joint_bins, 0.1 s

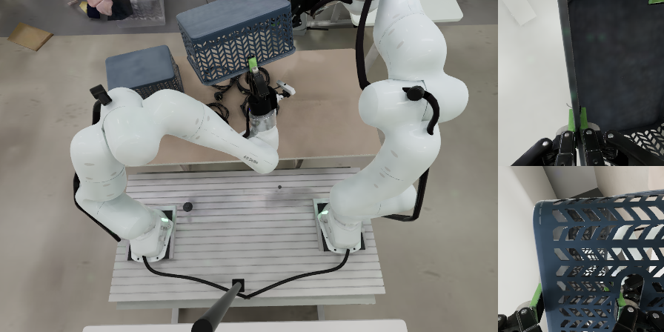R joints 1 12 1 -91 85 70 7, 513 -107 467, -39 92 1, -29 -12 -95, 73. L joints -35 25 -33 -125 162 35 -14, 352 -46 432, 38 16 91, 84 36 -41, 7. Camera -189 -27 988, 37 0 -93, -4 -100 -2

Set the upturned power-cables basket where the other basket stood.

128 128 128 128 128 127 124 102 112 127 146 130 121 128 122 14
